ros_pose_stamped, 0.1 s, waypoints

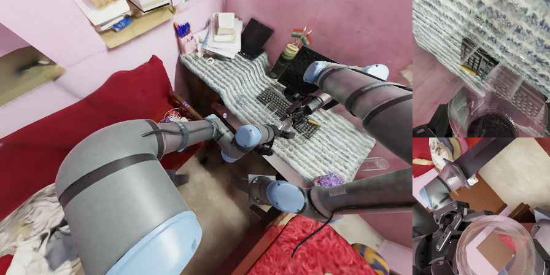R 332 -355 202, -57 74 -37, -33 -61 -72, 67. L 294 -336 198, 31 -75 -59, 42 66 -62, 87. Camera 69 13 754, 30 4 -95, 6 -100 -2
right_pose: {position: {x: 0.3320, y: -0.3553, z: 0.2020}, orientation: {x: -0.827, y: 0.013, z: 0.349, w: 0.440}}
right_gripper: {position: 0.0671}
left_pose: {position: {x: 0.2945, y: -0.3362, z: 0.1975}, orientation: {x: 0.138, y: 0.881, z: -0.389, w: 0.234}}
left_gripper: {position: 0.0875}

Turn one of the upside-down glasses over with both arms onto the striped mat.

right_pose: {position: {x: 0.3313, y: -0.3545, z: 0.2021}, orientation: {x: -0.827, y: 0.013, z: 0.350, w: 0.439}}
right_gripper: {position: 0.0268}
left_pose: {position: {x: 0.2945, y: -0.3372, z: 0.1983}, orientation: {x: 0.140, y: 0.880, z: -0.388, w: 0.235}}
left_gripper: {position: 0.0457}
